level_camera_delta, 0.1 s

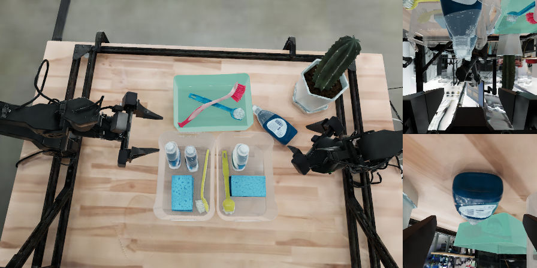R 297 860 260, -43 75 51, -69 9 -72, 79. L -111 718 224, 96 26 -6, 6 0 100, 79. Camera 939, 0 95 30, 100 0 0

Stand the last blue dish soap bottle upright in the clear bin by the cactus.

R500500500500500500501 L500500500500500500501
